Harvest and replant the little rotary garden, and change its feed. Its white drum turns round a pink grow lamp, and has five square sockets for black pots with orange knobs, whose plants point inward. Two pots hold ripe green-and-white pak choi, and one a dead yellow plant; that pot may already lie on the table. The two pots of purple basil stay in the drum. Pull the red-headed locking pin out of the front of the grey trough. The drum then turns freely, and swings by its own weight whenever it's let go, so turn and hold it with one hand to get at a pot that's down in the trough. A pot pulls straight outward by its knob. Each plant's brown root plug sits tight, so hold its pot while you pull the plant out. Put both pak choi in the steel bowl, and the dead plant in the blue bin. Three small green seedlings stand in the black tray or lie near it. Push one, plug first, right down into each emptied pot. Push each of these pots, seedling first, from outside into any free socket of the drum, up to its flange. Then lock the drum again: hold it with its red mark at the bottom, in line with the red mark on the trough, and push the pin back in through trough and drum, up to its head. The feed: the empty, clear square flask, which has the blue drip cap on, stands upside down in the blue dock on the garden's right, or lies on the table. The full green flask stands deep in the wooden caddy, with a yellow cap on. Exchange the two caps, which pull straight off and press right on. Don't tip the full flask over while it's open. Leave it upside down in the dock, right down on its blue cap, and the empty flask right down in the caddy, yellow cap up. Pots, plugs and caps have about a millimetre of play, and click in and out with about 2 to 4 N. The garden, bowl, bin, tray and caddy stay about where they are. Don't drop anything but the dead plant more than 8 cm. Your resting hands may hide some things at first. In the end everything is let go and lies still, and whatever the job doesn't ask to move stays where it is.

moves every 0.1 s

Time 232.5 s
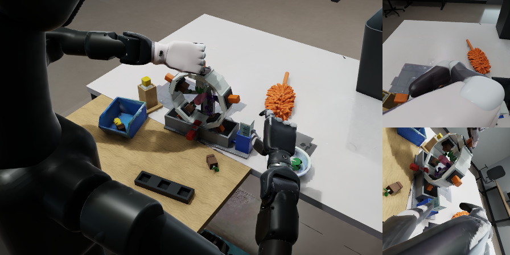C541 R539658435460533585543425550040e530677329 L506647485541557571586501450029e403621476

L500500500500500500460
L500500500500499500486
L500500500500499500486
L500500500500500500486
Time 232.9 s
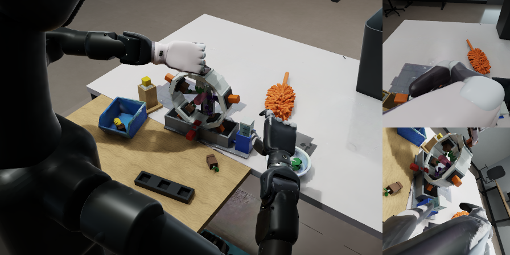C541 R539658435460533585543425550040e530677329 L506647486540557571587501450018e403621476

L500500500
L501500499
L501499499
L501498498
L501494499
L501490499e501486500
L501483499e501482500
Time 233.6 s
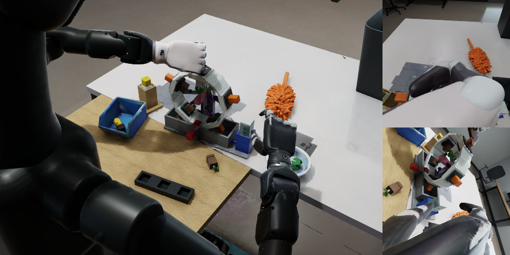C541 R539658435460533585543425550040e530677329 L506646485539559571587502451018e404619476

L502478498
L502466498
L502459498
L503454498
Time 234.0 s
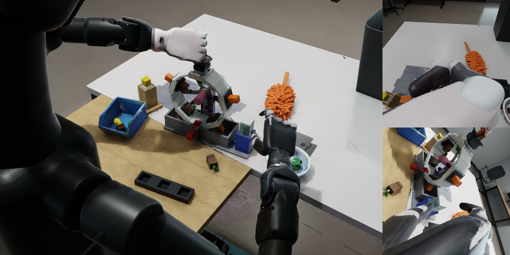C541 R539658435460533585543425550040e530677329 L506636484540559570586501449018e404611476

L502456500
L501467501e499470496
L500476502e499474496
L499486503
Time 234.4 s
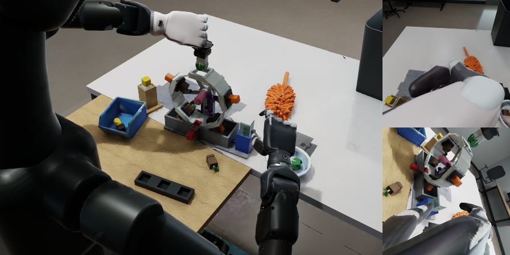C541 R539658435460533585543425550040e530677329 L507626484540558571586502449018e405603475

L500492502
L500497501
L500498501
L500498501
L500498501
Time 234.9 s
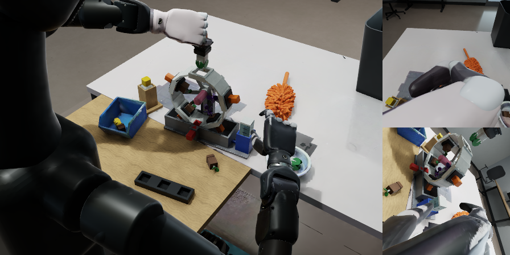C541 R539658435460533585543425550040e530677329 L507625484540558571586502449018e405602474

hold
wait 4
R496497502502499503510 L501498498499501497490
R492494504503497506510 L502496497497502494490
R482487510507494513506 L502493495492505487490
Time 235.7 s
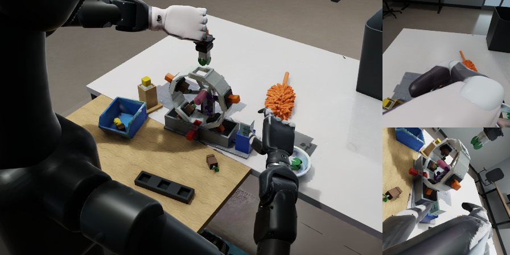C541 R537656436456528585547426549047e529678331 L508621483547556568584493447018e403603475

R473481515511492519500 L501492494488507481490
R463475520514488526500 L497492494483507476490
R457470522516486530500 L495493493479508473490
R455468521516484531500 L491497493476509473490
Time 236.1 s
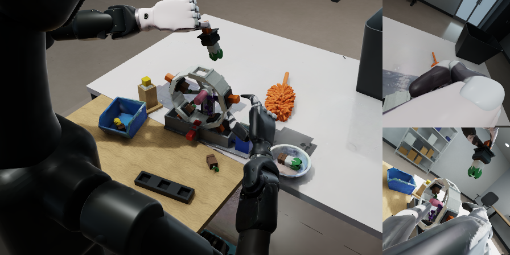C541 R524646443438493578565439546047e521685341 L508613478575547547567452443018e397616477

R454468520516483532500 L488500494475509474490
R455469517515481531500 L485503494474508474490
R455470515514479530500 L483504494474509474490
R458473512513479528500 L481508490475510473490e498573482
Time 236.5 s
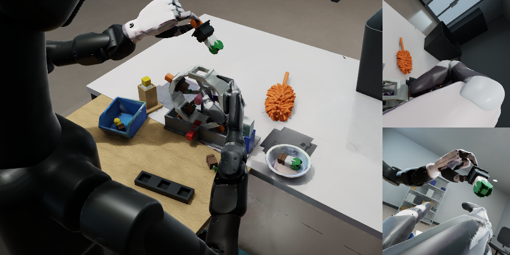C541 R508635448433451556574461555047e508690355 L501609475594524523532415458018e393637475

R460475510512479526500 L479510491475509473490e503577475
R467481508510481521500 L475516490474508472490
R473484506508484516500 L472519488475508471490
R482489503506490510500 L471525487476505472490
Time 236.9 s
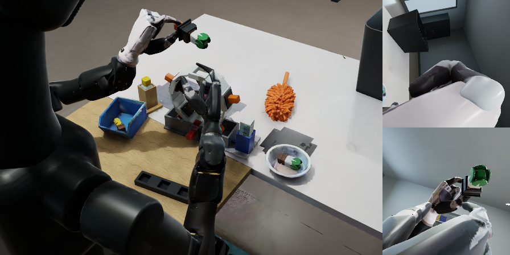C541 R497628451440427534569474568047e497691364 L490610471599487509488402485018e396663464

R488492501504494506500 L471530486477502473490e512570442
R493496501502496503500 L475532486481499478490e512564438
R496498500 L478533487483497483490
R498499500 L485526492488497490490
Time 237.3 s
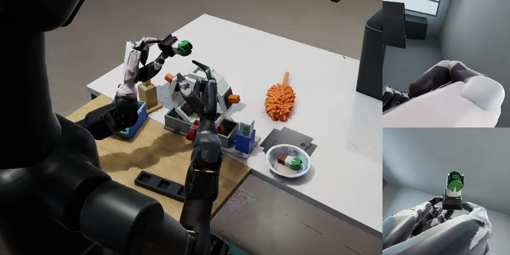C541 R496627451442425530567476570047e495691366 L481621466591462516460408507018e400683445

R498499499 L490518494493497494490e506524463
R498499499 L495509497497498497490e505515475
R498499499 L499506499496500499490
R498499499 L501503499
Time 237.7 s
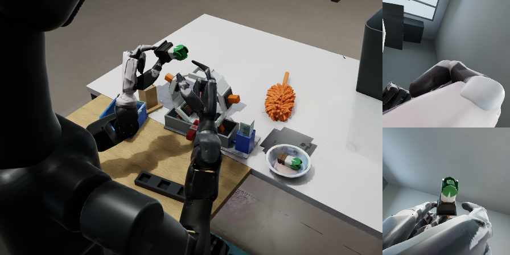C541 R495627451441425530567476570047e495691366 L479623465589459521456411509018e401689437

hold
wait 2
R497496502501500501500
R494492504503501501500
R489486506504501500500
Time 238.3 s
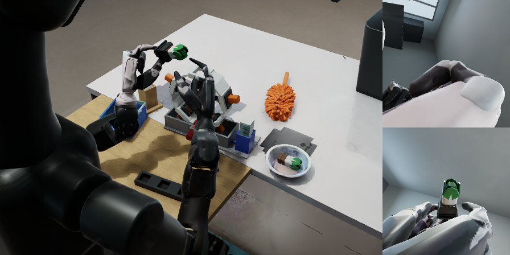C541 R493625451442423527567474570047e494691368 L479623465589459520456411509018e401689437

R486484508504501500500
R487484507503501500500
R489486506
R492489504
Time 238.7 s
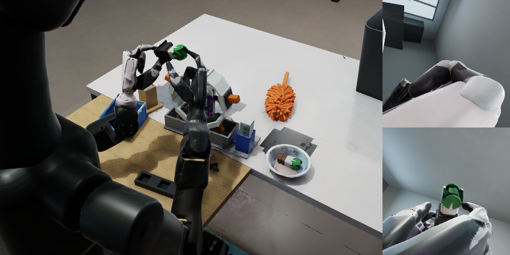C541 R489619454442422525568472568047e491689372 L479623465589459520456411509018e401689437

R493491504
R497495503
R499498502e505498500
Re505499499
